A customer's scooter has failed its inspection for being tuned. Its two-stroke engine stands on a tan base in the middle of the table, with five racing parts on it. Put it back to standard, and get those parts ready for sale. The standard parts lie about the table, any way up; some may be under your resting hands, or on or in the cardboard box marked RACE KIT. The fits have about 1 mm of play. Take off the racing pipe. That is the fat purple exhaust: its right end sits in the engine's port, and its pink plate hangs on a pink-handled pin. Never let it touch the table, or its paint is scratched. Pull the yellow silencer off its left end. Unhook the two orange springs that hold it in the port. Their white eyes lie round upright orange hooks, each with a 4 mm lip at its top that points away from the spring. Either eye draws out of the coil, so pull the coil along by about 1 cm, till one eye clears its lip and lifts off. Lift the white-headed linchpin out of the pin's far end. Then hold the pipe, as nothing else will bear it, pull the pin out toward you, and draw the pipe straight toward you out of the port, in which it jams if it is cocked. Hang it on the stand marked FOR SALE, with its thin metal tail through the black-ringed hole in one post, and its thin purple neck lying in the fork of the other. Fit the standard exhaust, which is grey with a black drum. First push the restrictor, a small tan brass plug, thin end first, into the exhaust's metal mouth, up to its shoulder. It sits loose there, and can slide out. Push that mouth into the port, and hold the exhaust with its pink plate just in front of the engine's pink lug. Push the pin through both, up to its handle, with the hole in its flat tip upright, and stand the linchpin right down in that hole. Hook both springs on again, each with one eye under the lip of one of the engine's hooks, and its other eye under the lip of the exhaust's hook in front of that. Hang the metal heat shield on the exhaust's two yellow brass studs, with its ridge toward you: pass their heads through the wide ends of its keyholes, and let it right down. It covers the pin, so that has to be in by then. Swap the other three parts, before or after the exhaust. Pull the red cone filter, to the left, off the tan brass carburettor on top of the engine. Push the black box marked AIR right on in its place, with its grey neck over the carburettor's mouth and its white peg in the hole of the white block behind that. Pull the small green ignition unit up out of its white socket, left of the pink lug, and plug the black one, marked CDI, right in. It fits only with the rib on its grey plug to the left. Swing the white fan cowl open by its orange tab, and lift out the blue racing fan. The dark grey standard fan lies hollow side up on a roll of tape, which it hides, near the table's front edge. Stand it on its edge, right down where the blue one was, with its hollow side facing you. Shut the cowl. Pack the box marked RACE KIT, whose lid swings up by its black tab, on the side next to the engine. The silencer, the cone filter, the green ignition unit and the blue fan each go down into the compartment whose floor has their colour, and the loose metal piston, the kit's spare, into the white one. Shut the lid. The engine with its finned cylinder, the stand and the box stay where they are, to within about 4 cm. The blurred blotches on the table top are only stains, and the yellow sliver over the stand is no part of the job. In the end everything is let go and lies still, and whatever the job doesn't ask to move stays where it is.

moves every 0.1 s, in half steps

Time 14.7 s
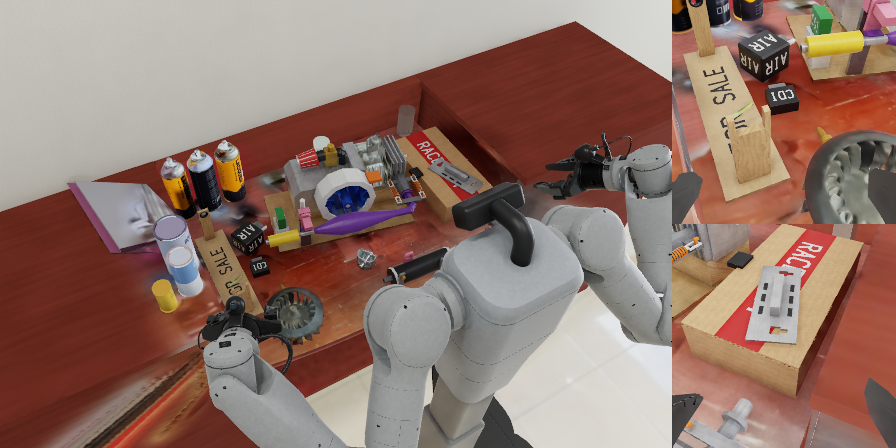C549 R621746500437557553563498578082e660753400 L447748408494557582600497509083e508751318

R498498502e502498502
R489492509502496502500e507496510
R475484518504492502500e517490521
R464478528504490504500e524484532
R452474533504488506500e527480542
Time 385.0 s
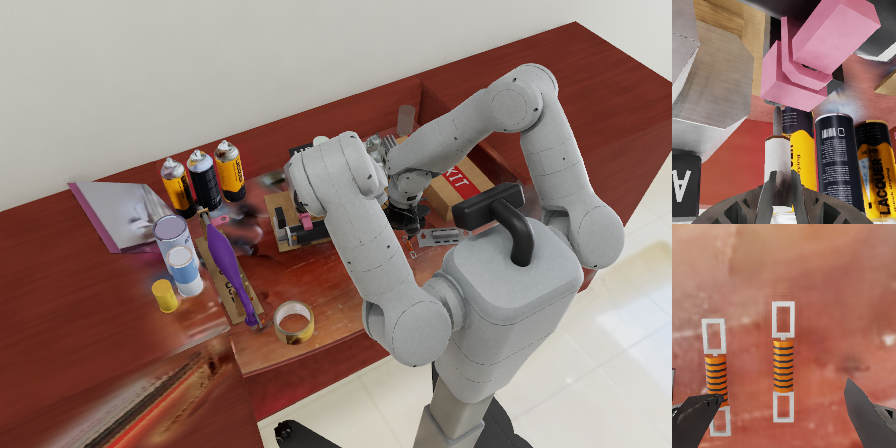C549 R534784477499600500404500473063e578654457 L472750487449566554429502430011e492646400

L500508500
L500508500
L500508500
L500508500
L500508500
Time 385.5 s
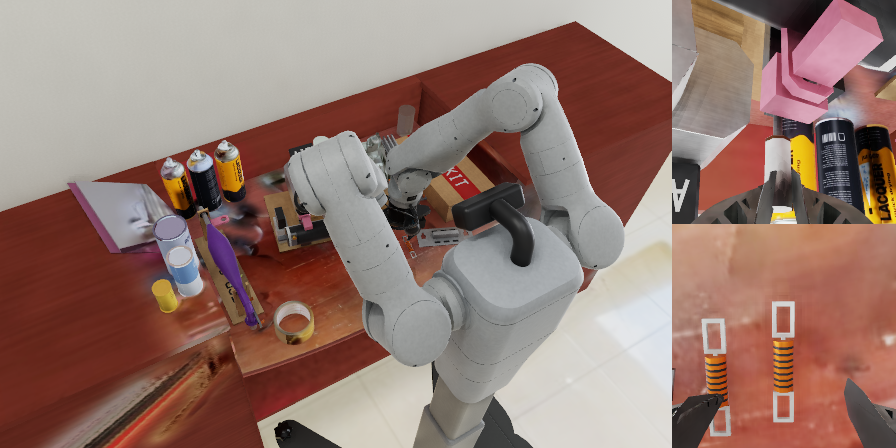C549 R534784477499600500404500473063e578654457 L472751487449567554429502430011e492646402

L500508500
L498508500
L498508500
L500508500
L500508500
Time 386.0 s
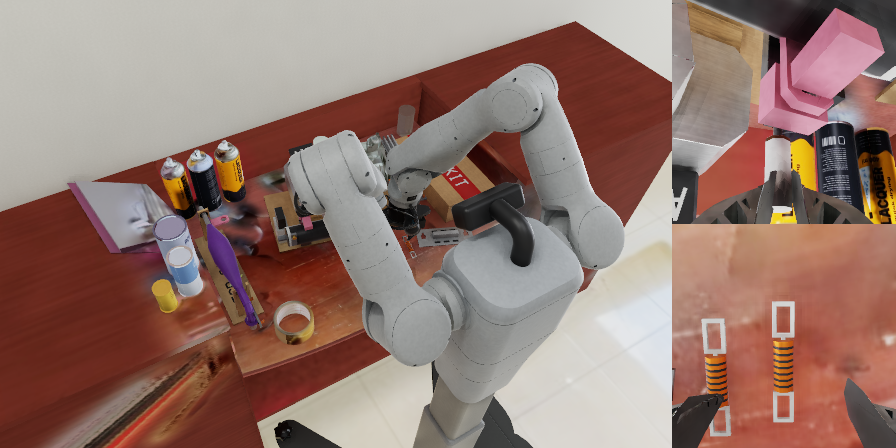C549 R534784477499600500404500473063e578654457 L472753487449567554429502430011e492647403

L500508502
L500508502
L500508500
L498508500
L498506500
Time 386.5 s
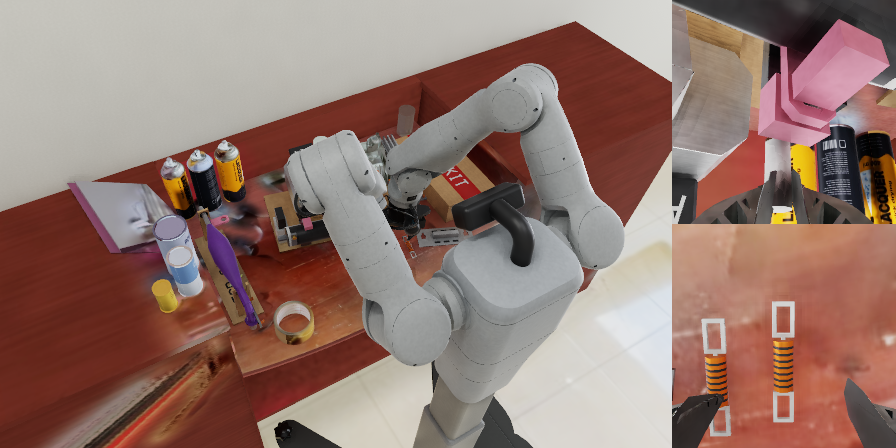C549 R534784477499600500404500473063e578654457 L472754487449567554429502430011e492648404

L500506500
L500506500
L500506500
L500506500
L500508500
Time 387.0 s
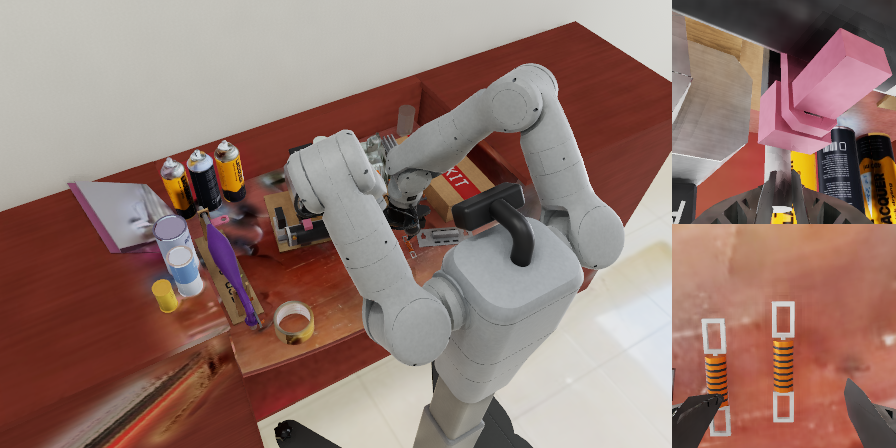C549 R534784477499600500404500473063e578654457 L472755487449567554429503430011e492648404

L500508500
L500506500
L500504500
L500500500
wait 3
L500502500500500500514
L500502500500500500514
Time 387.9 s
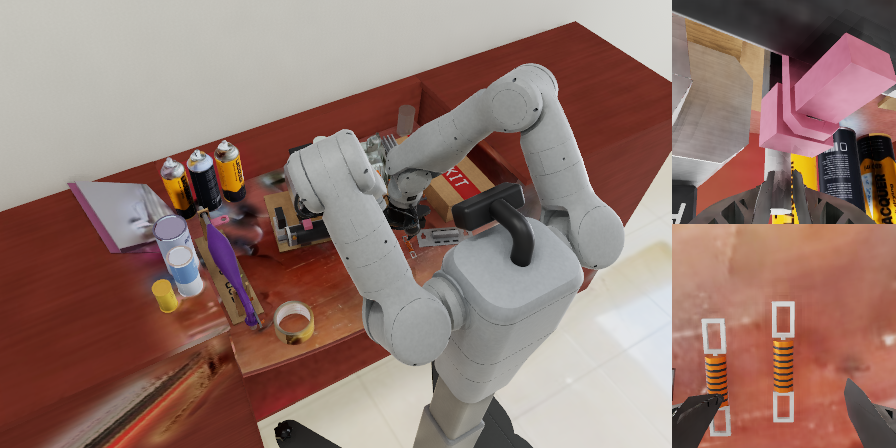C549 R534784477499600500404500473063e578654457 L472756487449567554429502430018e492649405

L500500500500500500511
hold
hold
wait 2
L511486489
L521470477
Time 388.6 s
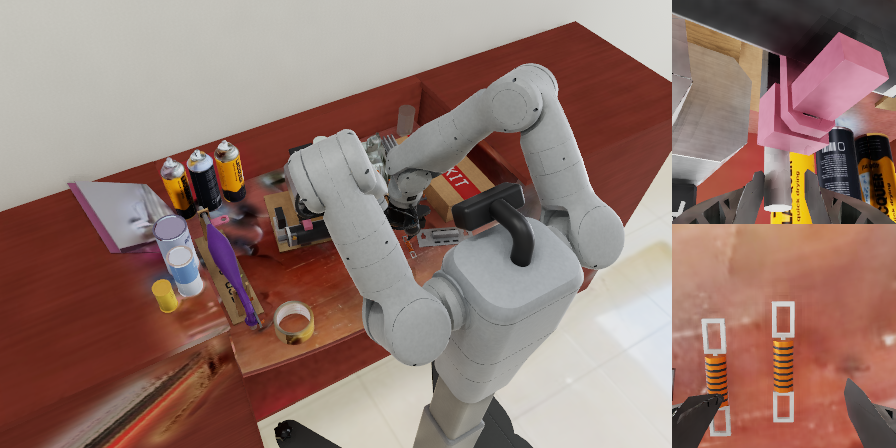C549 R534784477499600500404500473063e578654457 L473754486449567554429502430024e492648404

L519458481
L511456491
L504472498
L502488500
hold
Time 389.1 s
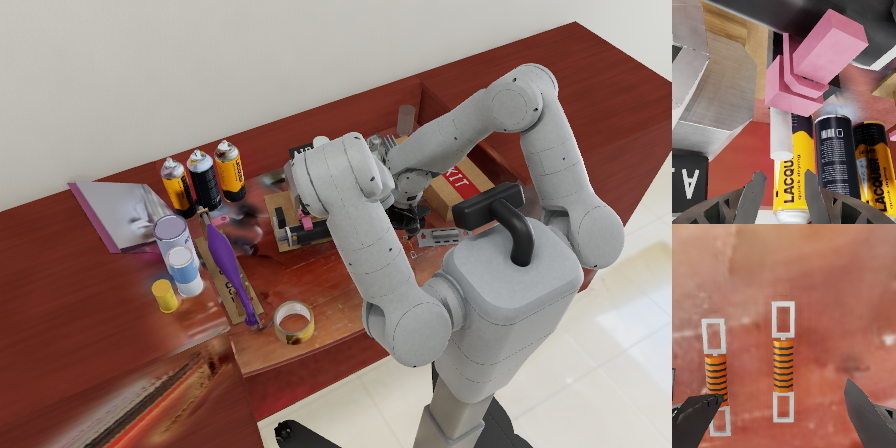C549 R534784477499600500404500473063e578654457 L475748484449566554429502430024e494644398

hold
R500500500500500500461
R500500500500500500461
R500500500500500500475
R500500500500500500494
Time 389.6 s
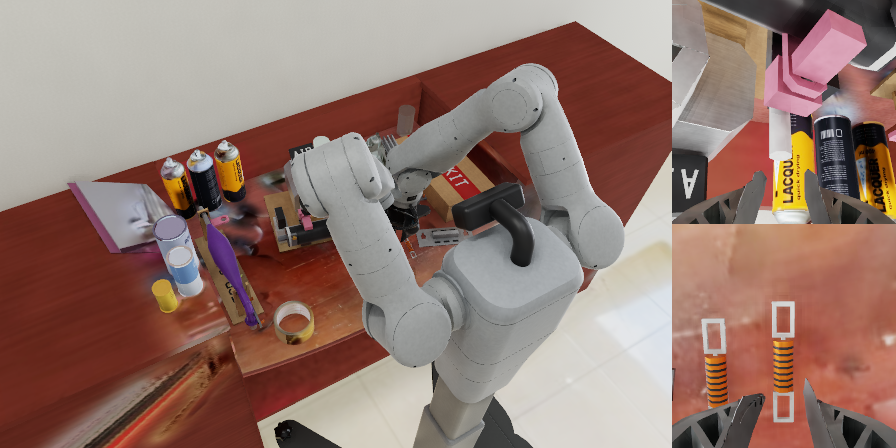C549 R534784477499600500404500473025e578654458 L475748484449566554429502430024e494644398

hold
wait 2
R498512500
R498524500
R500532500
R502532500
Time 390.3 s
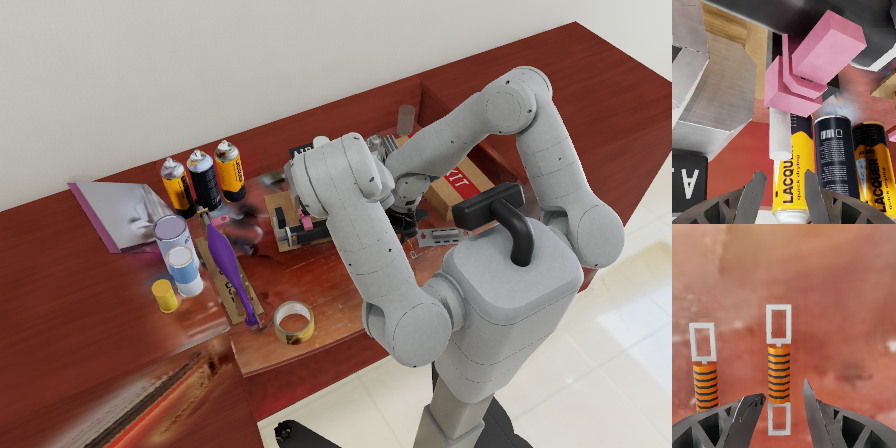C549 R533788476499600500404499473025e576656459 L475748484449566554429502430024e493644398

R502522500
R502522500
R500528502
R502528500
R502518500
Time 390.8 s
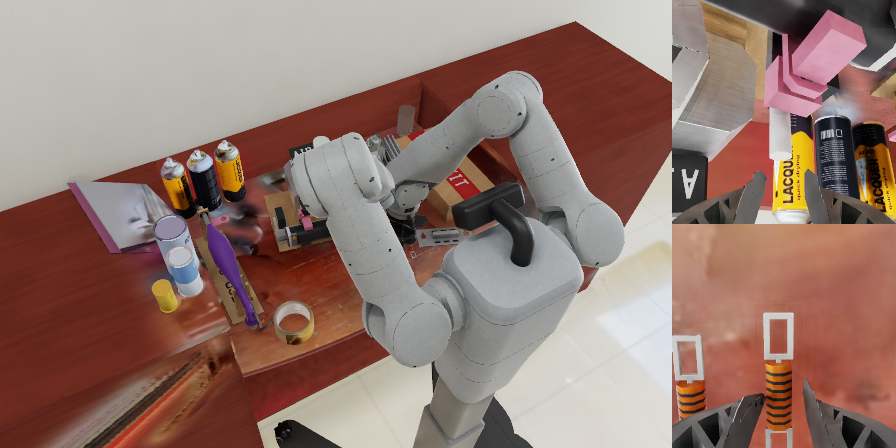C549 R534794476499600500404499473025e573660461 L475748484449566554429502430024e493644398

R502512502
R500506502502498500475e505508512
R500504502502498500475e507504510
R500502496498500500489
R502502498498500500489
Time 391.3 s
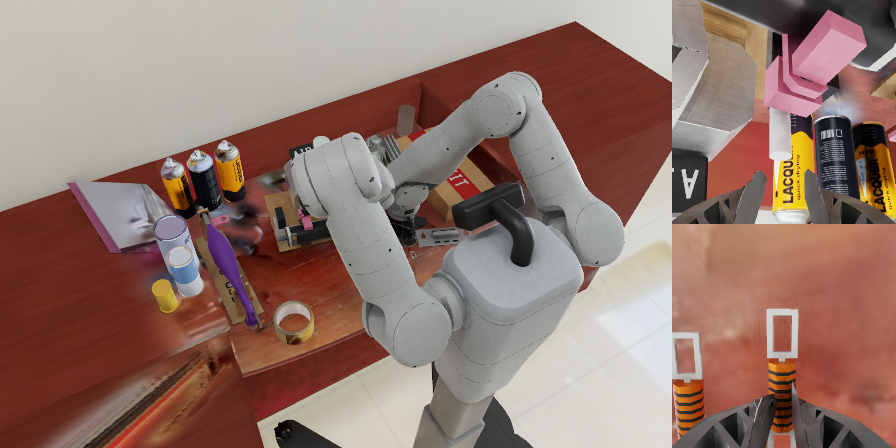C549 R534795477499600501404500473012e574661462 L475748484449566554429502430024e493644398

R500502498500500500489
R500480498
R500458498
R498448502
R498450502
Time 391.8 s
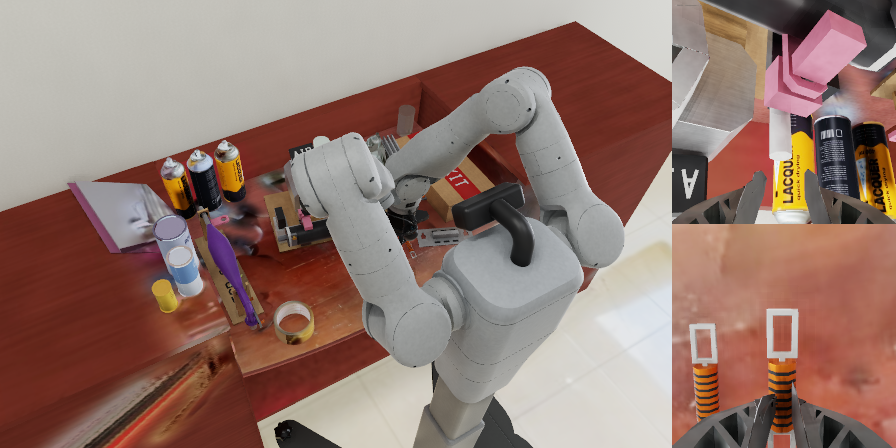C549 R534787476500600501404500472012e577656459 L475748484449566554429502430024e493644398

R500438500
R498422500
R496406502
R496398502
R496436504
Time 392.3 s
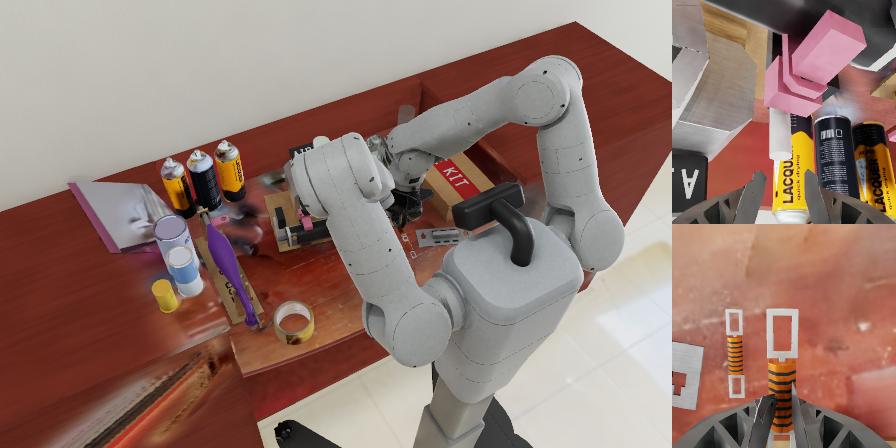C549 R534768476500600501404500473012e586647453 L475748484449566554429502430024e493644398

R496478504
hold
hold
R496498536506502502490e496502502
R493488620522500507490e488506501
R500474686535498510490e482508501
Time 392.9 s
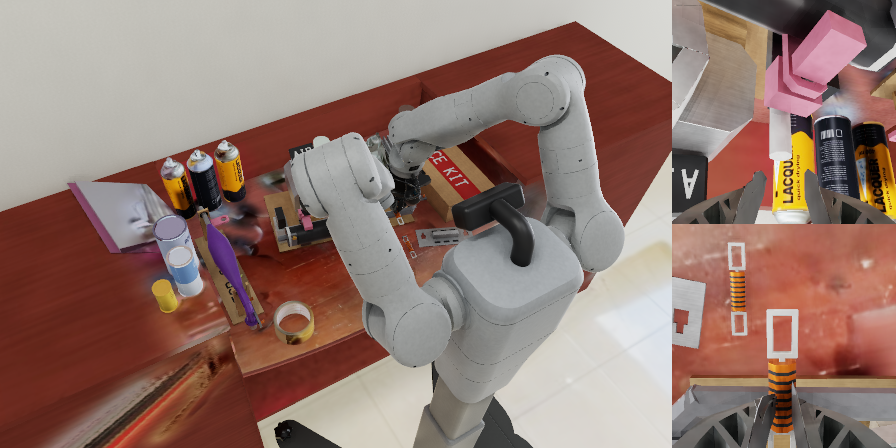C549 R532765486496600508404499472012e586646452 L475748484449566554429502430024e493644398

R510472659530500506490e484506499
R510486573514502501490e492504500
R503500516
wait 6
R500502500
R500504500
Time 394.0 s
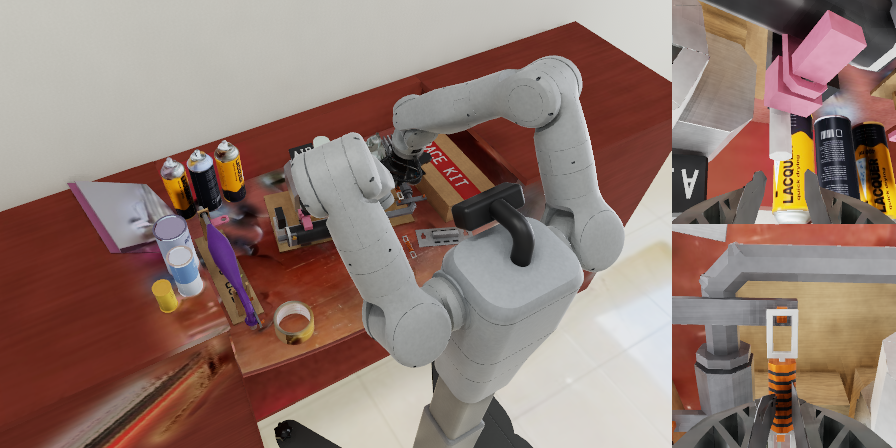C549 R534762506494598521404500472012e584647452 L475748484449566554429502430024e493644398

R500506500
R500506500
R500506498
R500506498
R500506500
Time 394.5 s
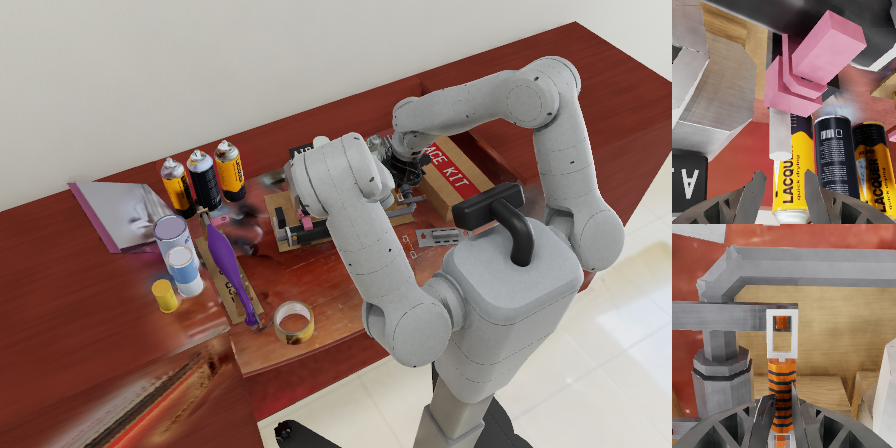C549 R534763506494598521404500472012e584648453 L475748484449566554429502430024e493644398

R500506500
R500506500
R500506500
R502506500
R502506500
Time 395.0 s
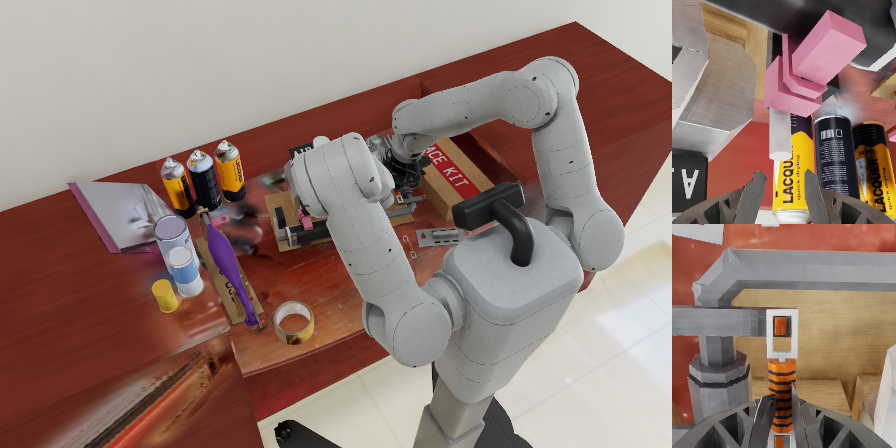C549 R534765506494598521404500472012e583648453 L475748484449566554429502430024e493644398

R502506502
R500506502
R500506500
R500506500
R500506502
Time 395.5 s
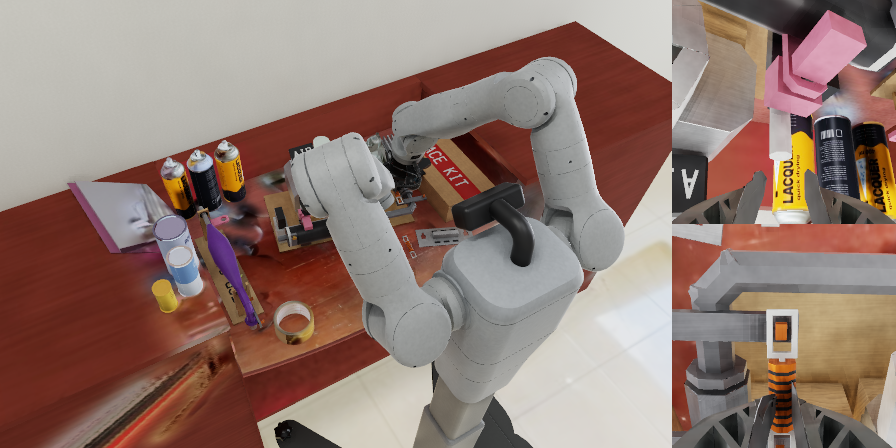C549 R534766506494598521404500472012e583649454 L475748484449566554429502430024e493644398

R500504504
R500500506
R498498506
R498500506
R500500506
